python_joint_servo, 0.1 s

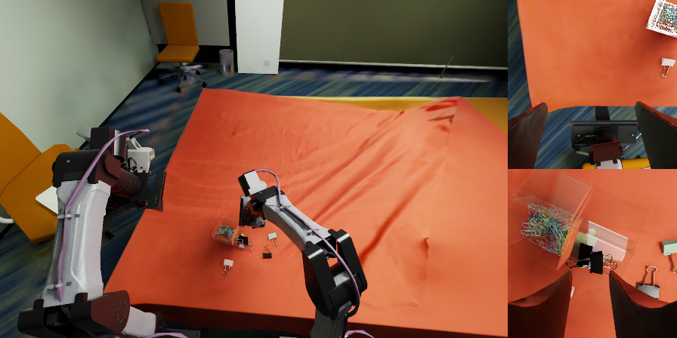R joints 31 104 82 -41 0 29, 346 1 104, 39 23 -89, 9 -97 -22, 36. L joints 12 85 110 -88 6 10, 270 276 299, 46 -1 -89, 0 -100 1, 87. Camera -80 -40 823, 70 4 -72, 6 -100 1
right.servo_j([0.546, 1.813, 1.434, -0.723, 0.000, 0.506])
right.gripper.move(0.036)
left.servo_j([0.211, 1.483, 1.912, -1.533, 0.100, 0.180])
left.gripper.move(0.087)

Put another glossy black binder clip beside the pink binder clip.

right.servo_j([0.554, 1.837, 1.400, -0.697, 0.023, 0.522])
right.gripper.move(0.037)
